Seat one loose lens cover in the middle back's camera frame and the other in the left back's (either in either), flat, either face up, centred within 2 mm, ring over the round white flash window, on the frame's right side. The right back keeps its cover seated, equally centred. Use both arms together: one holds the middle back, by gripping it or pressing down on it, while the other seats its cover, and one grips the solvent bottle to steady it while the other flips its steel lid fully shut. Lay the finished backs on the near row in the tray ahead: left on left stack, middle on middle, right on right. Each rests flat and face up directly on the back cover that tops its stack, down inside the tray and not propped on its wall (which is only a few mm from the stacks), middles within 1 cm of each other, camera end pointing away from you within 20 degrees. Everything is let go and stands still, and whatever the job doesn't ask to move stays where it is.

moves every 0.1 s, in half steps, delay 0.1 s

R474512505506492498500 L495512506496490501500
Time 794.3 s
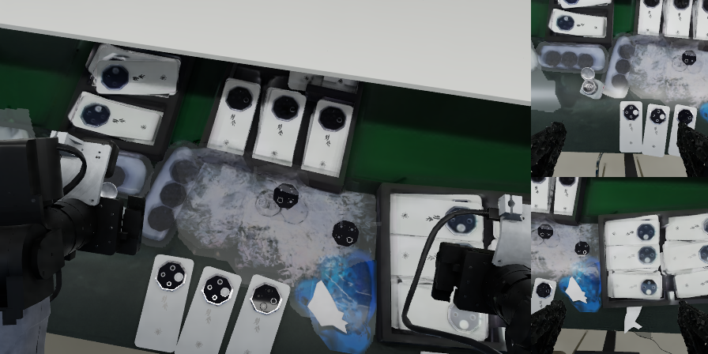C568 R568661284506589546599502485094 L448660303508588548599500484094

R446526511512484499500 L488526511491478502500
R434528512516480498500 L484534515488472501500
R432516519525480496500 L483536518488468501500
R432510526530482497500 L484532522491468502500
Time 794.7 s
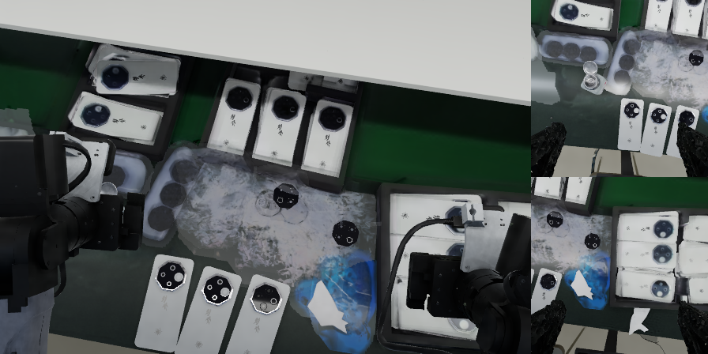C568 R559667283500589546600502495094 L447664304504590543600500492094

R426516531532482499500 L482530523493466500500
R447508529527490500500 L487524520496474501500
R450506533528490501500 L486526518494474499500
R445506533530488500500 L486526518493472500500
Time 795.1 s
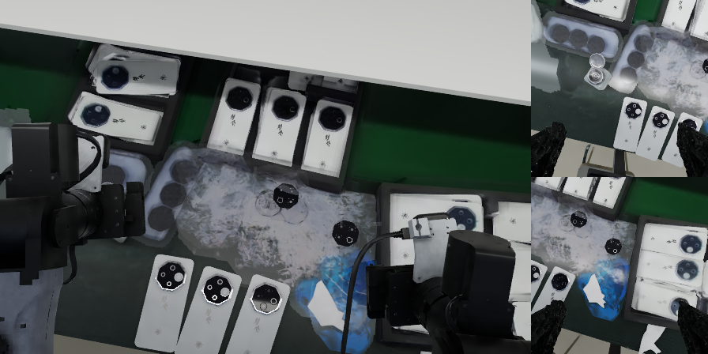C568 R547673285493584553600502509094 L444668306498592539600500506094

R428514531531484502500 L484532522493468500500
R446502528527490502500 L486526518493474500500
R447498532529490506500 L488526517493474500500
R442502536532490506500 L486526518493472500500
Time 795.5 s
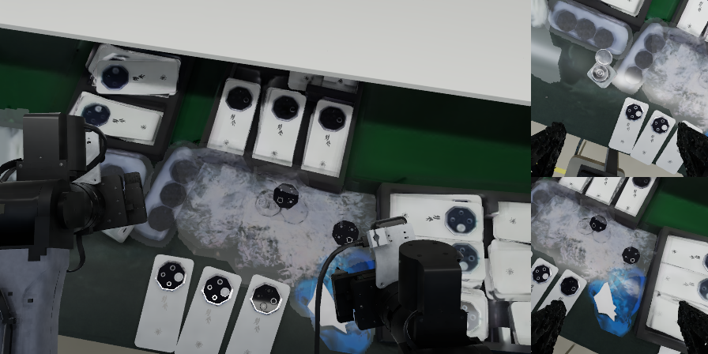C568 R537678287487580558598502520094 L443672308494594533598500518094

R427512532532484506500 L484530519493468500500
R444502529528488507500 L486524515496474501500
R444494535532490509500 L485524516494474499500
R436494535533488510500 L484526515494472499500
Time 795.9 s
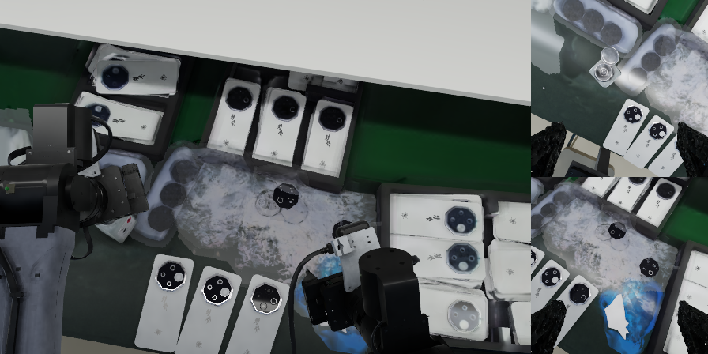C568 R527684288479576562595501530094 L441676310491595529595500530094

R420504533533482510500 L480534517490468497500
R440494530528488511500 L484526515493472500500
R439492535530488513500 L481524514493472500500
R430496537531486514500 L478524514494468499500
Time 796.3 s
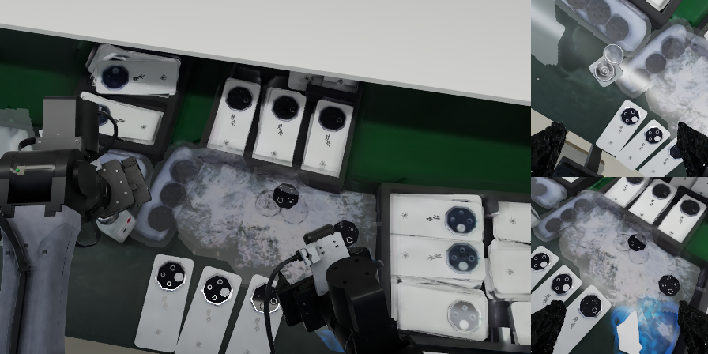C568 R516689290471570565591500541094 L440681312490597523591500541094

R416510535529482516500 L475526516493466498500
R433504530525486514500 L476520515494472499500
R432496533526486515500 L478518517494472499500
R424492535529484518500 L479518518496470498500
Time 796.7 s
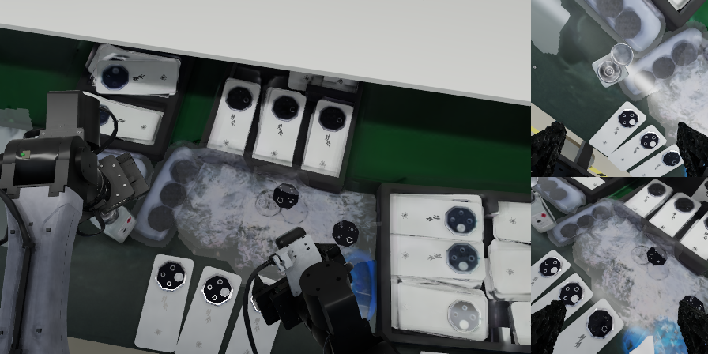C568 R506695292462564566587500550094 L438686313490598516585501552094

R408504531528478521500 L477520520496466498500
R426498525523482518500 L479514516496472498500
R424492525526480521500 L480514517498472497500
R415486526530478523500 L480516517496470495500
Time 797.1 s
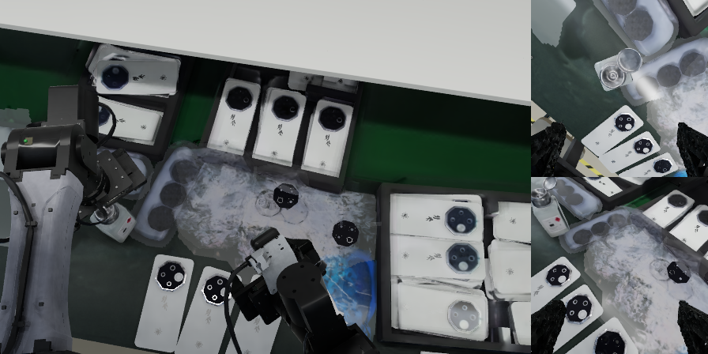C568 R497700295454559567582500557094 L436690315490599511578501563094

R402498523528472524500 L480522517495466494500
R420494517524478519500 L485518516495472494500
R419486518527476522500 L488518517495472494500
R413482520529474526500 L488518517497472492500
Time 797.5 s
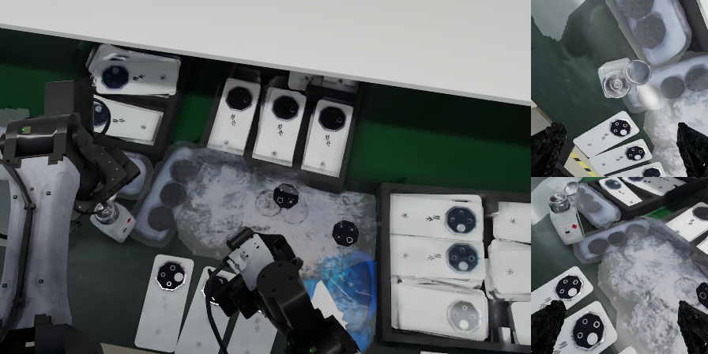C568 R486706298445552565576501564094 L434694317490599506569502572094

R402496519528470524500 L488524517496468491500
R421492511523474520500 L490520513496474491500
R418484511525474524500 L491520514496472491500
R413476517528474527500 L490522517496470488500
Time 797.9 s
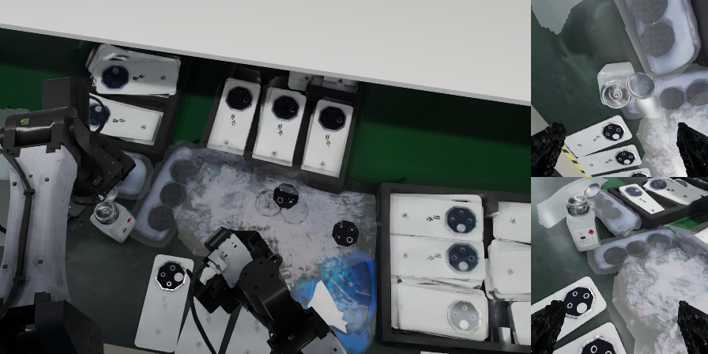C568 R475712300435546561569502572094 L432698319492600503560502580094

R400486520528472527500 L489526518496466488500
R395486523528472527500 L489526516496468488500
R398474527528476527500 L491520512496474488500
R409468525528478527500 L494512512497478490500
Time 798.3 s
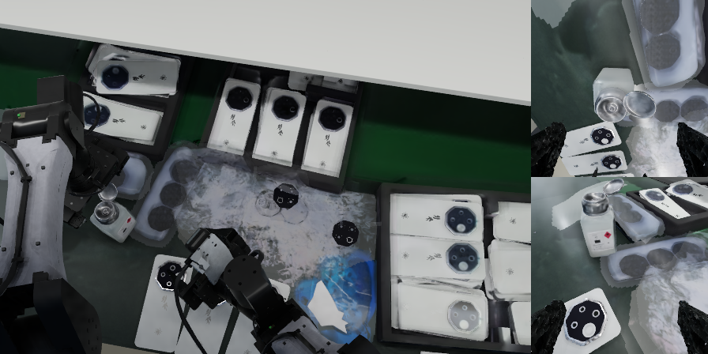C568 R464720302427540555561504579094 L429703322496600501548502588094

R435460516524484522500 L497506510498484494500
R445466513520486517500 L499504506498488494500
R450472513516490515500 L500504503498490494500
R448480514515490514500 L500504503496492495500
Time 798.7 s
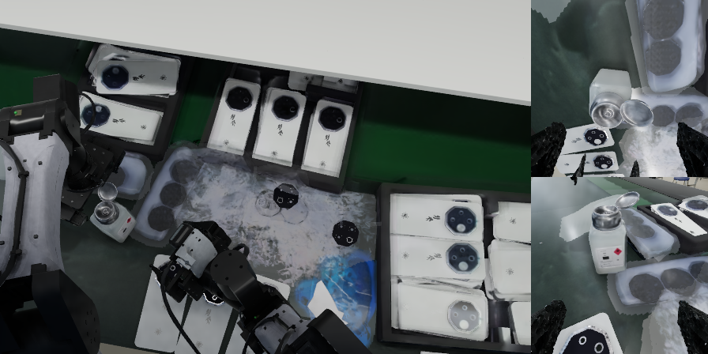C568 R456720305422532553557503582094 L429704323498600500542501591094

R454488509513490510500 L497506502496492495500
R462486506513492510500 L497504502496492495500
R468480504513492510500 L498502501496494495500
R468480504513492510500 L498502501498494497500
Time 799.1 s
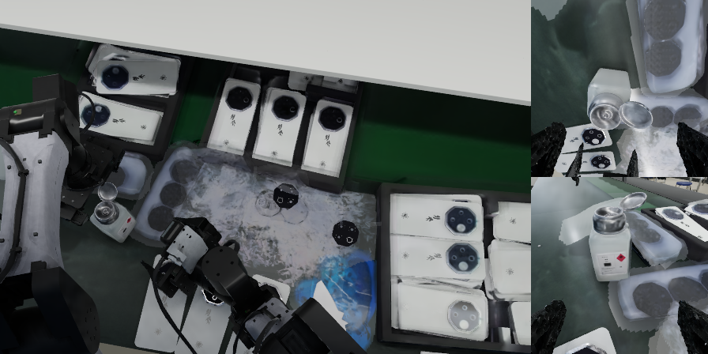C568 R452723307420530552555502583094 L429705323499600500540501591094

R469482506510492510500 L500502500498496497500
R468484507510494510500
R466486505509494508500 L499500496
R471484502509494508500 L501500494
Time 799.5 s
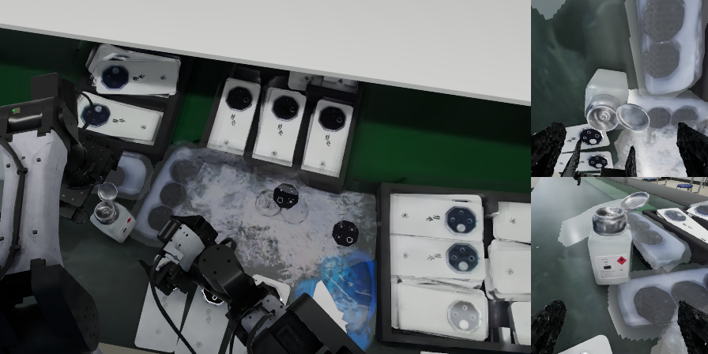C568 R450723308420529552555502584094 L428705324499600500539500592094

R476480501509494508500 L502500493
R481480502509496508500 L502500493
R481478502509496508500 L501500492
R481478502509496508500 L501500492
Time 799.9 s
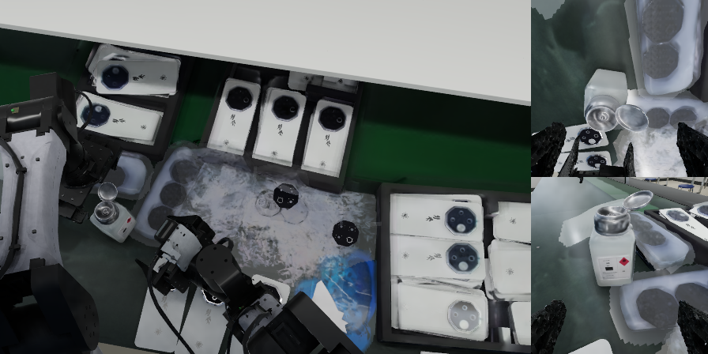C568 R449724308419529551554502584094 L428705324500600500538500592094

R481478502509496508500 L501500494
R484482499508496507500 L499500496
R489488498505496504500
R494494499
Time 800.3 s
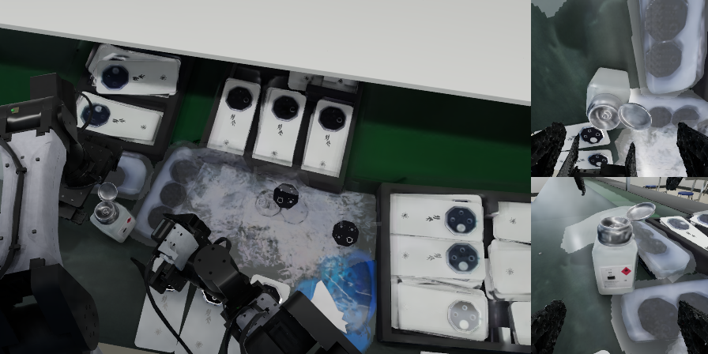C568 R447722309418525551553501585094 L429705324500600499538501592094

hold
hold
hold
hold
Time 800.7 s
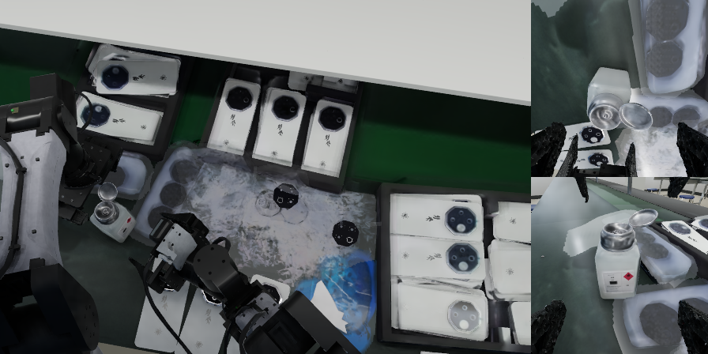C568 R447721309417524551552501585094 L428705324500600499538501592094

hold
R480506513
R458512524
R446516531
R450526527495502496500
R464532522492504493500
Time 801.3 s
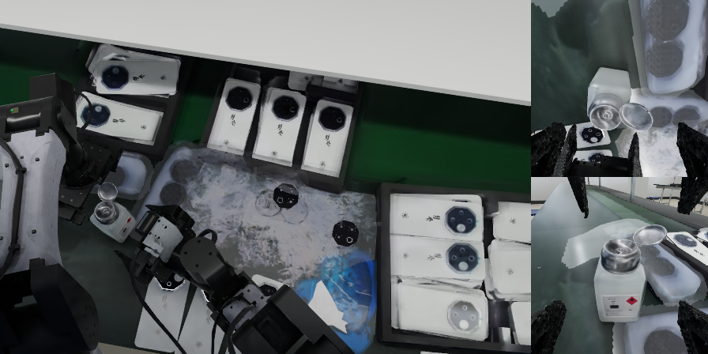C568 R439719312415519550550499586094 L428705323500600499538501592094

R483534518491506492500
R489534516490508490500
R492532516490508490500
R490530517491508492500
